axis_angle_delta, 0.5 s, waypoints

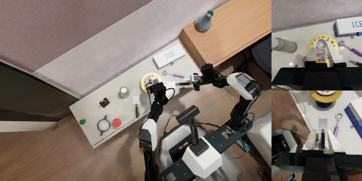R 350 -210 114, 42 64 -64, 84 -55 0, 35. L 489 -23 172, 75 -18 -64, -24 -97 0, 28. Camera 350 197 1418, 12 -8 -99, -59 -81 0

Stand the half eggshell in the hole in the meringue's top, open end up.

right position: 0.0 0.0 0.0; rotation: -0.80 0.55 0.21 0.5; gripper: 3.5
left position: -0.1 -0.9 -0.2; rotation: 0.97 -0.23 -0.02 0.4; gripper: 2.5
